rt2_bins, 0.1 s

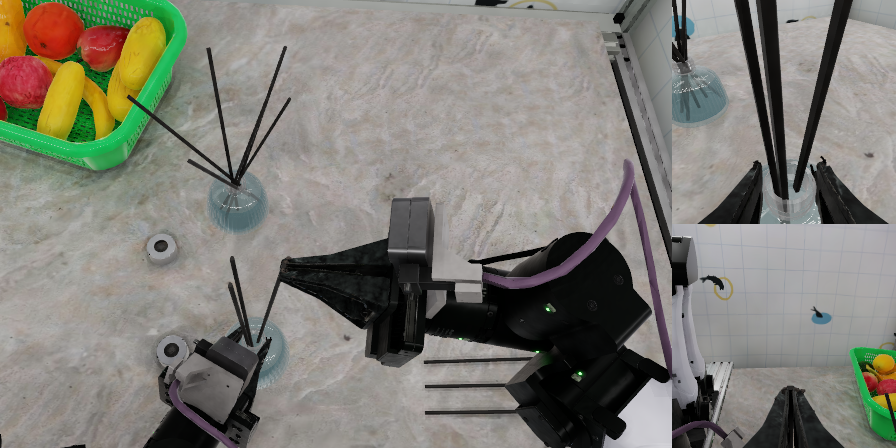R 170 -19 302, 14 99 10, 99 -14 5, 3. L 180 24 74, 85 -48 -21, -50 -87 -1, 28. Camera 4 -5 708, 45 -9 -89, -3 -100 9

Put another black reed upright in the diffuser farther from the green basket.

0 130 129 125 126 130 128 254 128 128 128 128 128 128 205
